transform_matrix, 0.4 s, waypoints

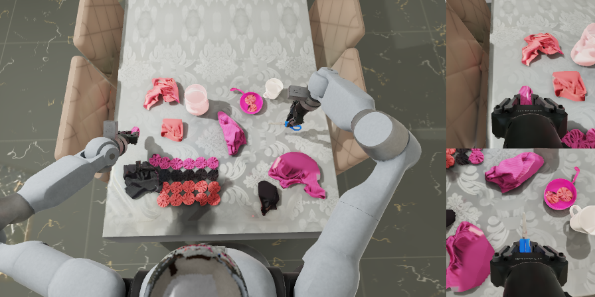R 578 -287 78, 1 22 -98, 100 -10 -1, 23. L 559 316 71, 58 -8 -81, -13 -99 0, 25. Camera 56 -40 1236, 34 1 -94, -2 -100 -1
right matrix: 0.099 0.995 0.014 0.578 0.971 -0.099 0.219 -0.287 0.220 -0.008 -0.976 0.078; gripper: 0.023
left matrix: 0.801 -0.134 0.583 0.559 -0.111 -0.991 -0.075 0.316 0.588 -0.004 -0.809 0.071; gripper: 0.025

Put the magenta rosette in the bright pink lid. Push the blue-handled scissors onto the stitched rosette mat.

right matrix: 0.192 0.981 0.040 0.550 0.954 -0.196 0.225 -0.236 0.229 -0.005 -0.973 0.086; gripper: 0.017
left matrix: 0.794 -0.165 0.586 0.560 -0.131 -0.986 -0.100 0.311 0.594 0.003 -0.804 0.079; gripper: 0.018
